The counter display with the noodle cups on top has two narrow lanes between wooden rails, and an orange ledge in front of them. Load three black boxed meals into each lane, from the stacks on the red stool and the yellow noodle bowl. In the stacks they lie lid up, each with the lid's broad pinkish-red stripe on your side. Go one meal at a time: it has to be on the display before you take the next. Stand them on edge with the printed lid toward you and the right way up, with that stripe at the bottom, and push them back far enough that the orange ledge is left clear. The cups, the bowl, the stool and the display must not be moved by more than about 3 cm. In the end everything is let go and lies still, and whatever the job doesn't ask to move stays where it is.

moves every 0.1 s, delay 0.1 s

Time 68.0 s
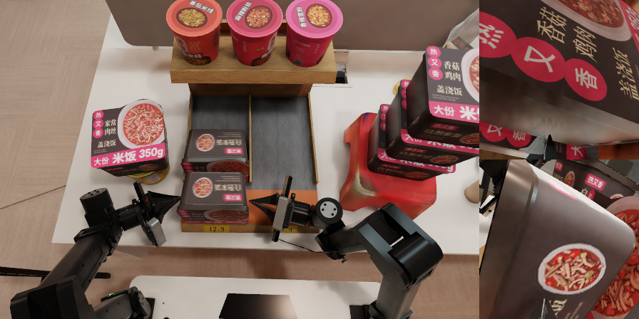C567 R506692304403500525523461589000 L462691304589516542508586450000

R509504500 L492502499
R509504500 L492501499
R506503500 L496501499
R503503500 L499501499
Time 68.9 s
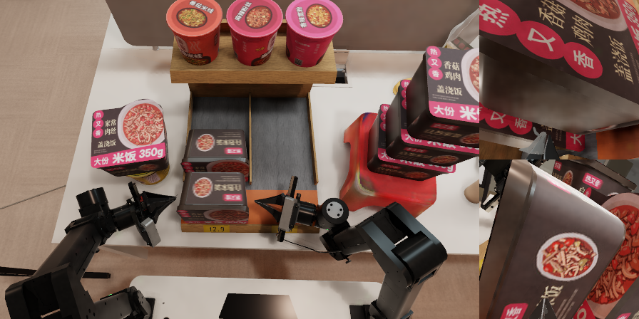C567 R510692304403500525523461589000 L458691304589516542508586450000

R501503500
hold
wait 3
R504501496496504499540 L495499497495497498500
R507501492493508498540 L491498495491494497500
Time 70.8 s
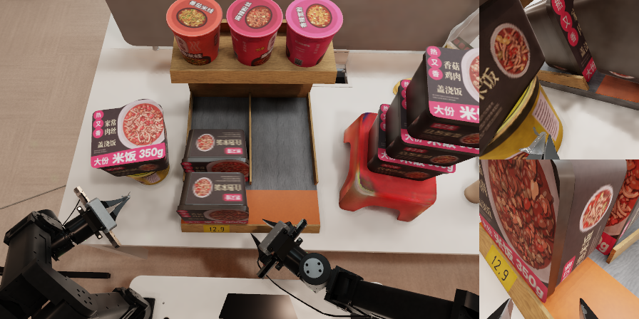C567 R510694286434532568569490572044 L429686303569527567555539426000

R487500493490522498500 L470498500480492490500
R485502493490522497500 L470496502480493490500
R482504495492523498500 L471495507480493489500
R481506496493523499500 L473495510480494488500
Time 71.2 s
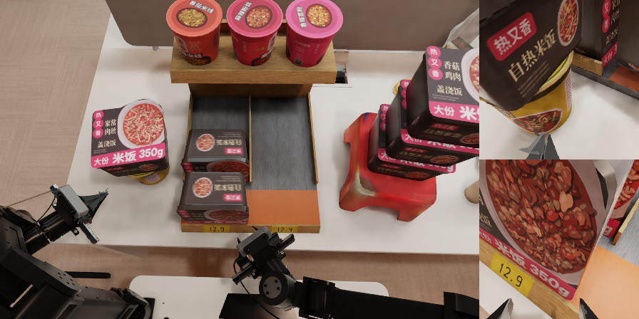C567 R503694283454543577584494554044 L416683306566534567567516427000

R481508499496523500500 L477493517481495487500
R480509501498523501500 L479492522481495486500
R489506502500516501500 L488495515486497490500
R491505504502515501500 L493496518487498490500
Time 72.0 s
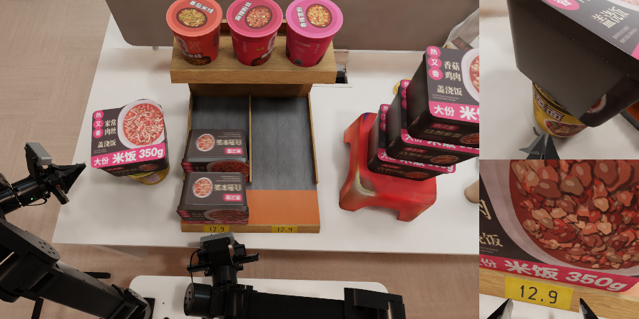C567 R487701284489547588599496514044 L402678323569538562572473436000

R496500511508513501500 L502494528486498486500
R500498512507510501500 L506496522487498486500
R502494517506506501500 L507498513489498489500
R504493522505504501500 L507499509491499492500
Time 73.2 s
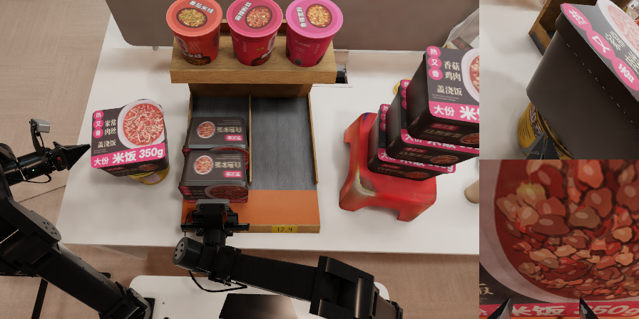C567 R485702308502540592600499499044 L404676334575536555565444448000

R503494537503502500500
R503494538
R504494540
R503493540
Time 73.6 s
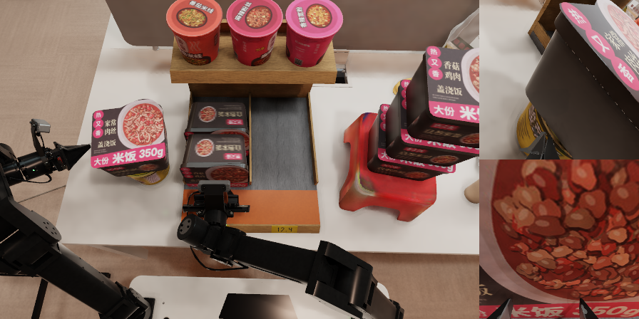C567 R486701320502539592600499498044 L404676334575536555565444448000

R503494537
R504494538
R504494536
R504494534
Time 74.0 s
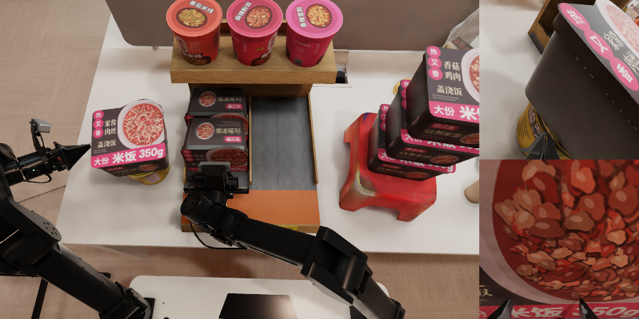C567 R485701332502539592600499498044 L404676334575536555565444448000

R505494525
R504494521
R504494519
R504495519
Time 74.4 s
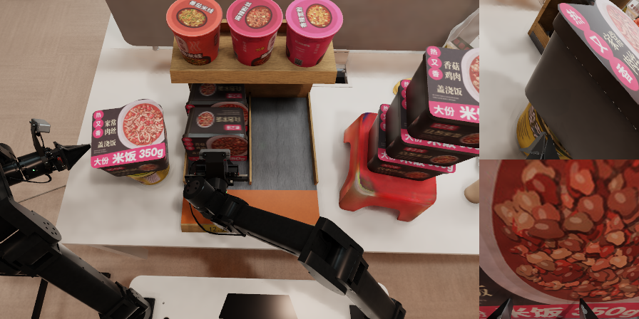C567 R485701340502539592600499499044 L404676334575536555565444448000

R505494517
R505495516
R505495515502502501500
R505495515502502501500
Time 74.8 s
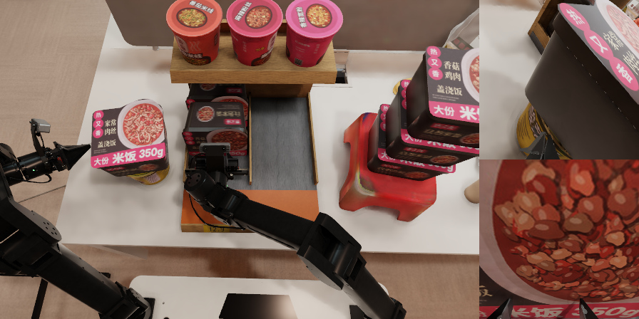C567 R485701344502539592600499499044 L404676334575536555565444448000

R505495515502502501500
R505495514502502501500
R505494510502502501500
R505494508502502501500
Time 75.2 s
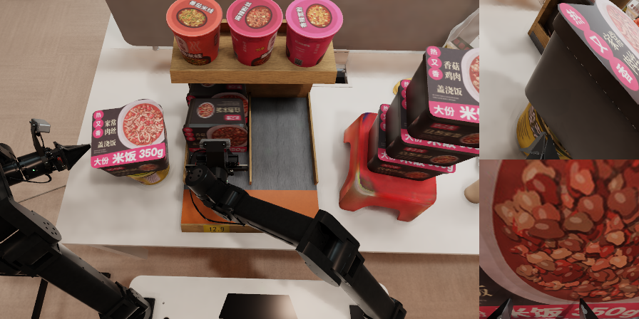C567 R485701346501539592600499499044 L404676334575536555565444448000

R505495507502502501500
R505495507502503501500
R504495506502503501500
R505495506502503501500
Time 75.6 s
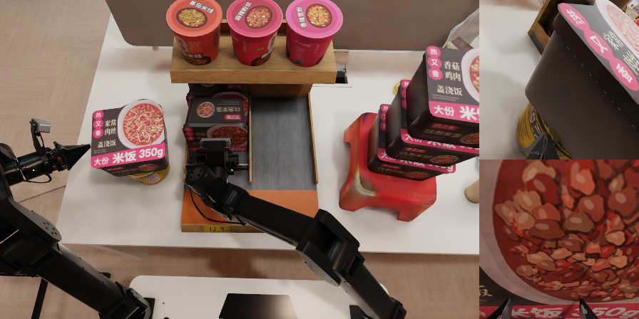C567 R485701347501539592600499499044 L404676334575536555565444448000

R505495505
R504495505
R504495504
R505495504
R505495504
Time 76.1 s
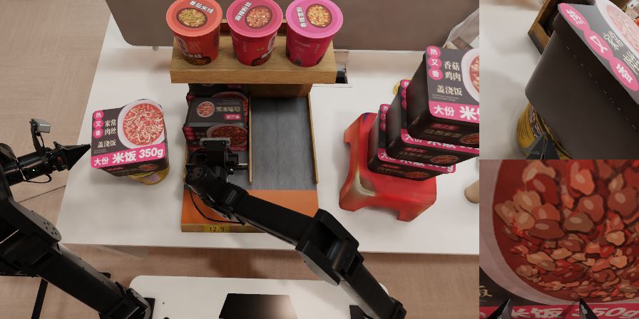C567 R485701347501538592600499499044 L404676334575536555565444448000

R504496503
R504496503
R504496503
R504496503
R504496503
R504497503
R504497503
R504496503
R504496503
R504497503
R504496503
R502489492499498504460
R500481482497494507460
R492477476494489510471
R478482471491483512491
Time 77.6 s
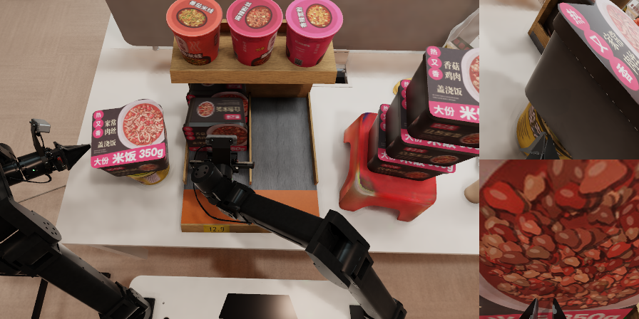C567 R489694347500538593600505498005 L404676334575536555565444448000

R468491471489478512500
R465496473488476511500
R464497477488475511500
R465496479488475511500
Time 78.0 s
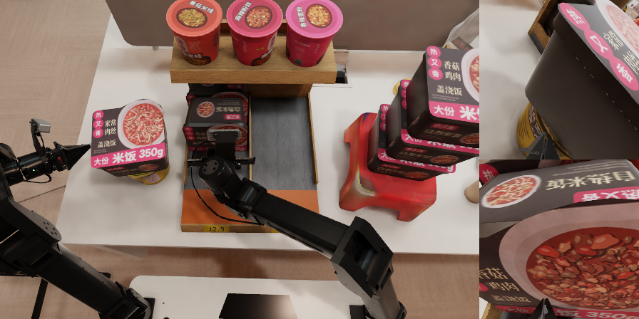C567 R484686344479542588597522513000 L404676334575536555565444448000

R465495478489475512500
R464492477489475512500
R464490477489475513500
R465489476490475513500
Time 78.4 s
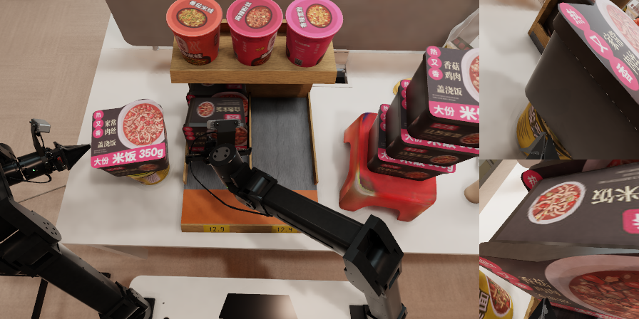C567 R478681344455544578588539529000 L404676334575536555565444448000

R465492476490475512500
R464493476490475513500
R467500476491479510500
R471510476492482505500
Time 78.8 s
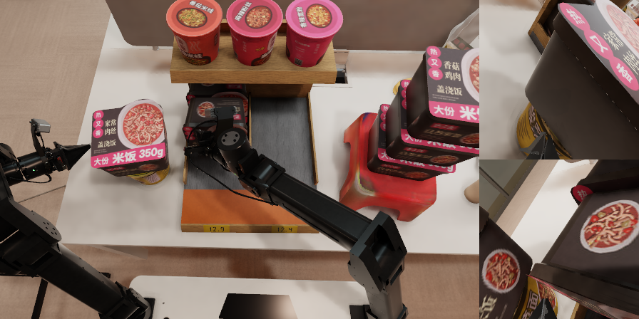C567 R472674345435539565573555541000 L404676334575536555565444448000

R473511477493485503500
R474509477494485504500
R475509477494485504500
R476509476494486503500
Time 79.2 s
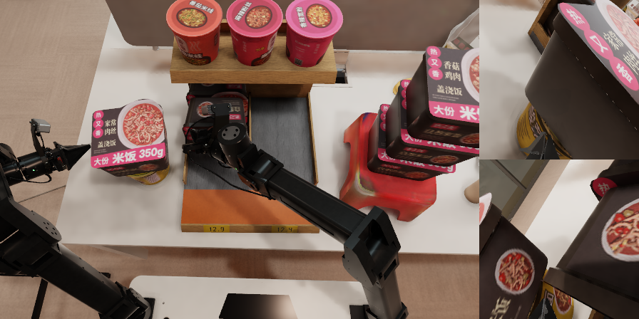C567 R468674345428537559566560544000 L404676334575536555565444448000

R480508476495488501500
R482508476496490500500
R482509475496490500500
R482509475496490500500
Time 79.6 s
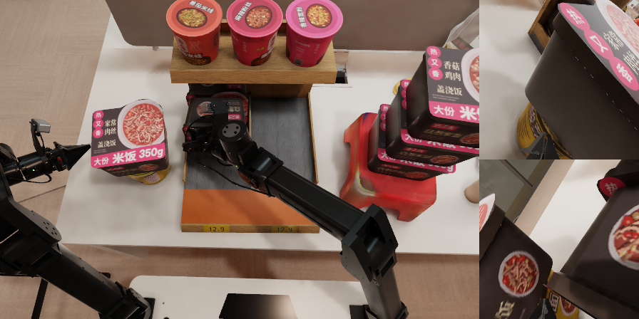C567 R467674345426536557564562545000 L404676334575536555565444448000

R482510475496490499500
R487509480496492499500
R494507489497496499500
R498504495
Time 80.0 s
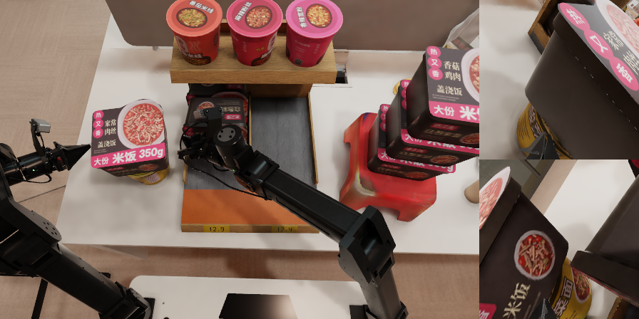C567 R463676340422537550561564548000 L404676334575536555565444448000

R499503497
R499501497
R499500498
hold
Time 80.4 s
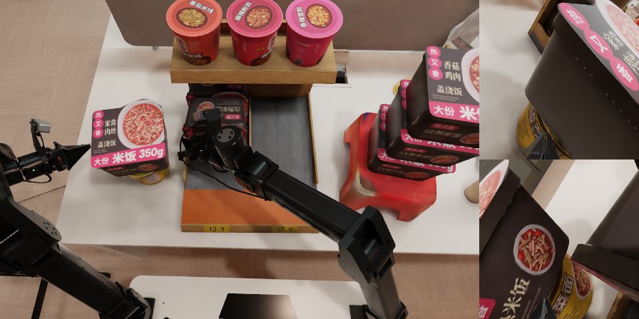C567 R463676339421538549560564548000 L404676334575536555565444448000

hold
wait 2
R491500499 L509500502499500502500
R482500497 L518500504498501504500
R479499496 L520499507498501504500
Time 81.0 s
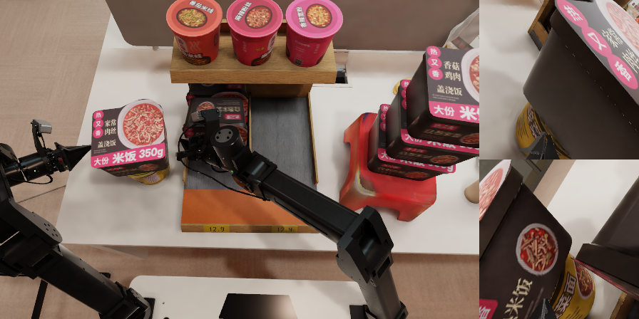C567 R461676339421538548560564548000 L406676334575538555566445448000

R481499497 L518501507498500503500
R485497497500500501500 L513501504498500500500
R486495493500499502500 L511499503499500498500
R485492489501496503500 L513497501499501495500
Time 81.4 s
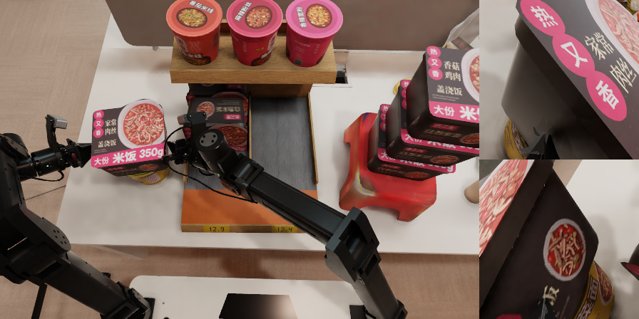C567 R454676337420538547559564548000 L412676335574542553567446449000

R481488483502493505500 L517494501499502494500
R480479482503492507500 L518489499499503493500
R479471480504492508500 L518483498500503493500
R480461479506491510500 L518477497502503492500
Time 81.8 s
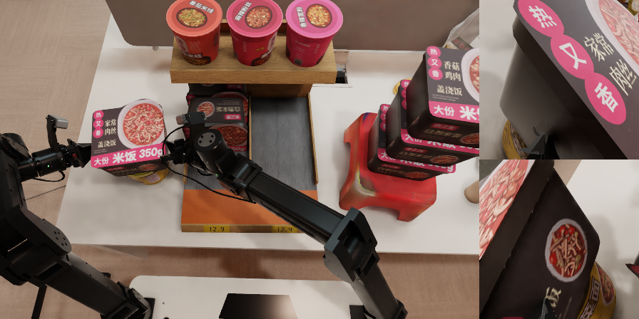C567 R453676337421538548560564548000 L413676335574542553567445450000

R480451477508490512500 L518472497505503492500
R484443469511488516500 L520465491508503493500
R489437462514486519500 L522460486512504494500
R494439457519483521500 L524461482516505495500
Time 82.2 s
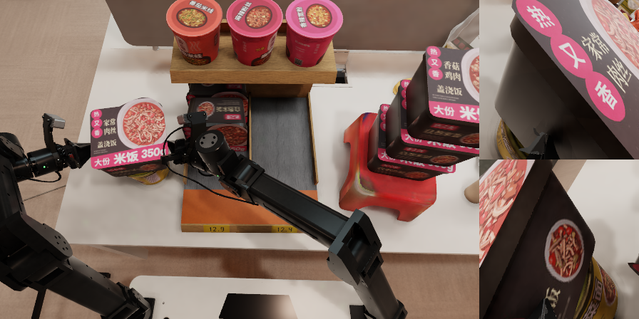C567 R454672335420534549558564549000 L414669332574542553567449447000

R497445455521480522500 L525467481518506497500
R501452456523479522500 L526473481519506498500
R504456457524479521500 L527476482519506499500
R507458458525480520500 L528480483519507500500
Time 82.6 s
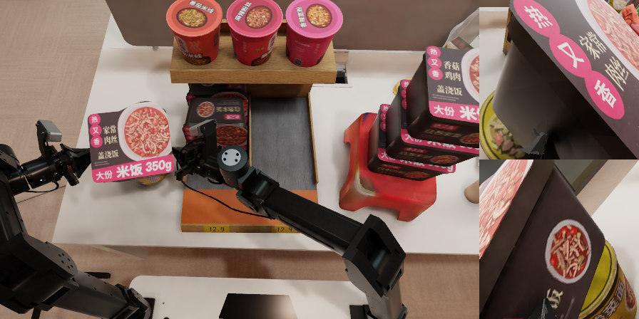C567 R459667328412514545543562565000 L419661324575535557566464434000

R510461458525481519500 L527482483520507501500
R513464459526481518500 L528486483520508502500
R516467461527482516500 L529489483520508503500
R520471464527484514500 L531493485519509504500
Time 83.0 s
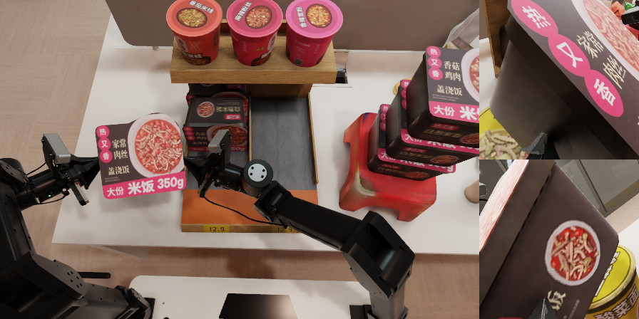C567 R466665321406493533524552582000 L427658317577527558563487423000

R522476467526485512500 L532496486518510505500
R523481469526486509500 L533499488518511506500
R523486471525487506500 L533500489518511506500
R523493474524489503500 L533501491518512505500
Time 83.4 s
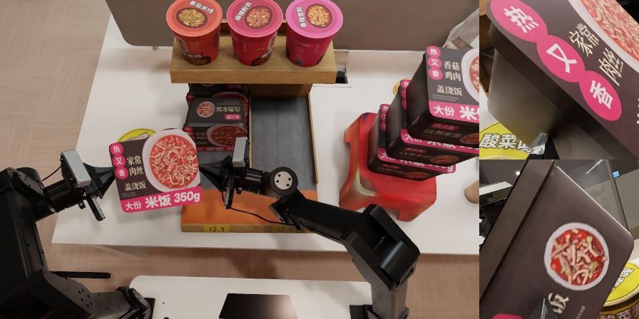C567 R476663315404479517510532594000 L437658312581523555554511416000

R522496475523490502500 L533501492517512504500
R522498478522492500500 L533502493517512504500
R521499481522494499500 L532503493518512504500
R519501484522496499500 L530505494518512503500
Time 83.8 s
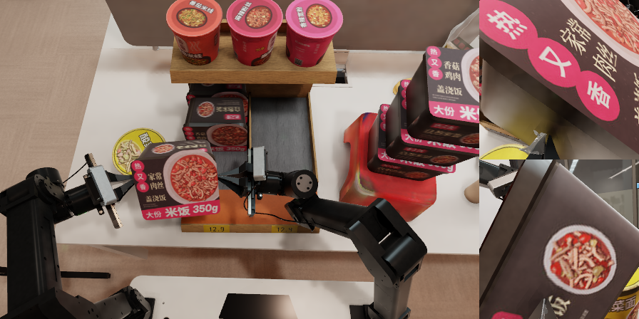C567 R487666310402479503501511599000 L447661308585523548539534414000

R516501487521498499500 L528504495516511502500
R509496490516500500500 L521500497512508500500
R506495493514502501500 L518499497510508499500
R505497494514502500500 L517501497509508499500
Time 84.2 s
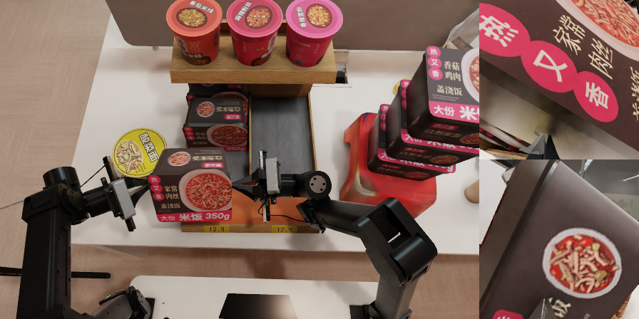C567 R494670307401484496498492600000 L454665307588522543526552419000

R505498495513502500500 L517501496509507499500
R503496496511503500500 L515500496508506498500
R502496497510503501500 L513499496507506498500
R501496498510503501500 L512500496506506498500
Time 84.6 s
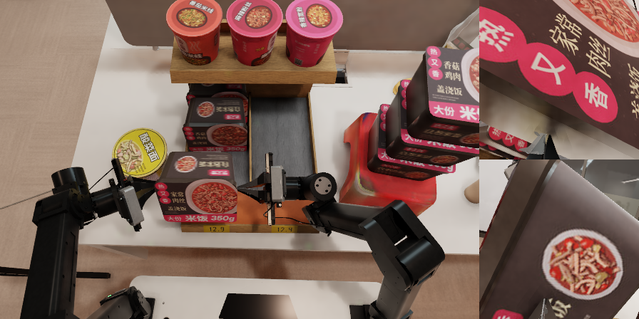C567 R497672305401487497499481598000 L457668307589522541520562424000

R501496498510504501500 L513500496506506498500
R502496499510504500500 L513500496506506498500
R500494500508503501500 L511497497504506497500
R497492501506502502500 L509495496502505496500
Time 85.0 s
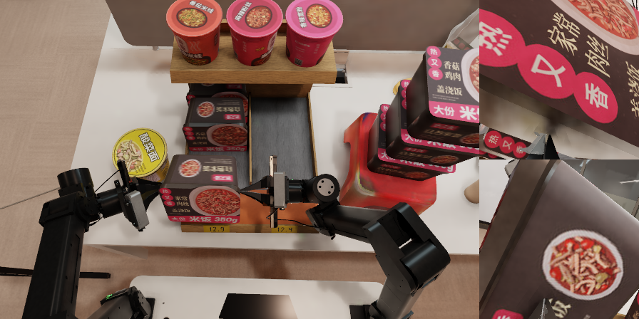C567 R499674305401490498501474597000 L459670306589522539515567427000

R497491500505502503500 L508494496501504495500
R497491500504502503500 L508494496500503495500
R496491500504502503500 L508494496500503495500
R496491501503501502500 L507494497500504495500
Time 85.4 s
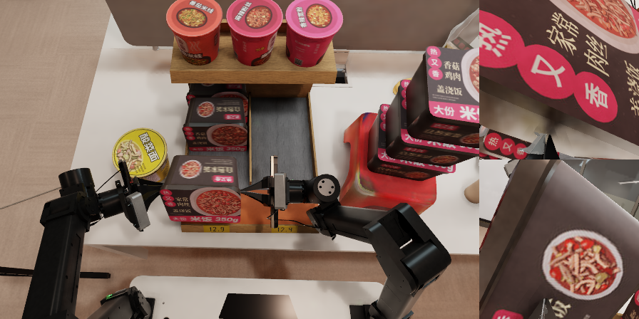C567 R499674305401490498501472596000 L459670306589522539514568428000

R496490501503501502500 L507494497500504494500
R496491500503501502500 L508493496500504494500
R496490500504501503500 L508492496500503494500
R496490500504501503500 L508492496500503494500
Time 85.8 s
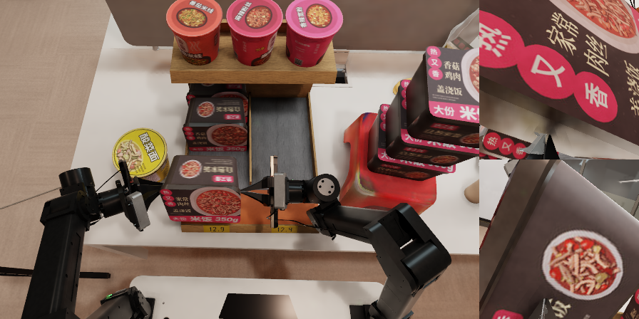C567 R499675305400490498501473596000 L459670306589523539514568428000

R496489500504501503500 L508493497500504494500
R496490500504501503500 L507493497500504494500
R496490500504501503500 L508493496500504494500
R496490500504501503500 L508492496500504494500
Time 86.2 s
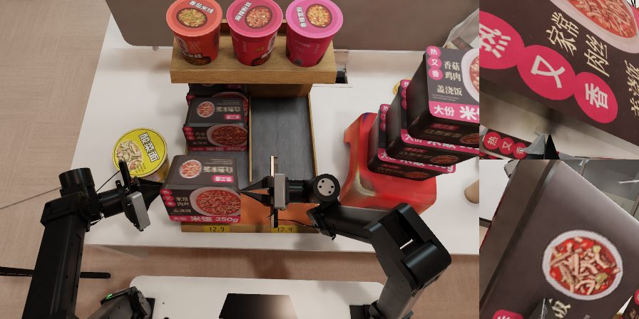C567 R499675305401490498501473596000 L459671306589523539514568428000

R496490500504501503500 L508492496500504494500
R498494499507503501500 L511496495503505496500
R501498499511505500500 L513501495507507497500
R503505499514508499500 L516509494510508498500
R503510499515510498500 L517515493512508499500
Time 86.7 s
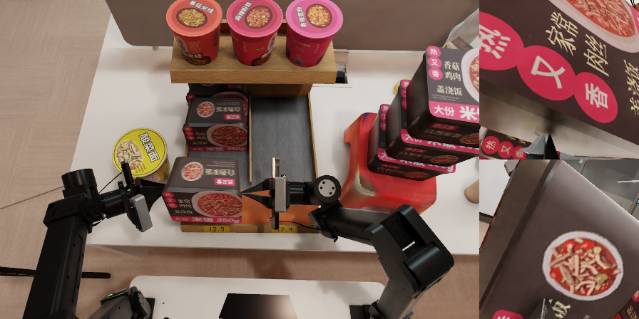C567 R500677304400492500503467594000 L460673306590522538511572431000

R502513500515511498500 L515519493512508499500
R500514501516510498500 L514520494511508499500
R498514500514507499500 L512519494509507498500
R496513498511504499500 L511516495507506497500
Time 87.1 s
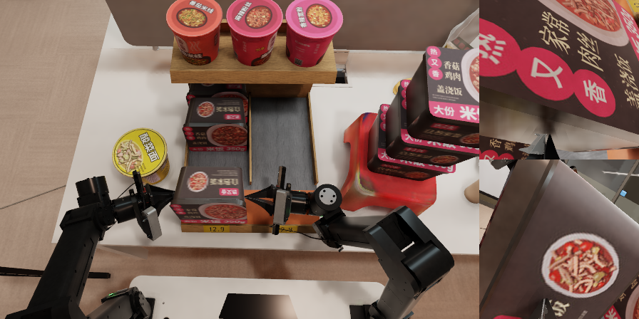C567 R503685305401498513512455589000 L463683305590523536504580440000

R495510496508501501500 L509511496505506496500
R494508495506499501500 L509508496503506495500
R496507496503499500500 L507504496502504496500
R498507497501500499500 L505501497501502497500
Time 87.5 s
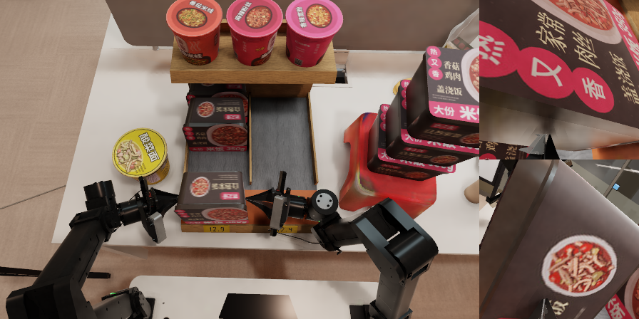C567 R504693305401500517515451586000 L463690305590524536501582443000

R503505499500500500500 L499500499500501498500
R506503500500501500500 L495500501500501499500
R506500500 L495500501
R507501500 L494499500
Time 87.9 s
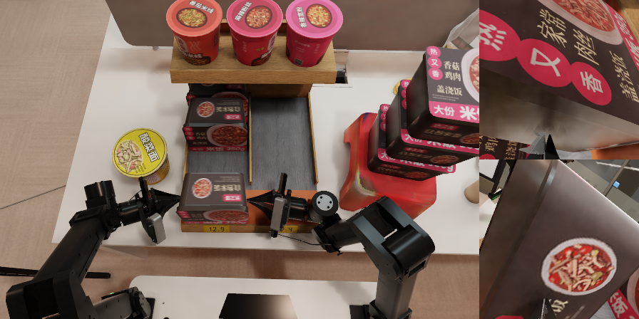C567 R505694305402501518515451586000 L463691305590524535500583444000

R509500501 L494499500
R509499501 L494498499
R509499500 L493498499
R508499500 L493498500
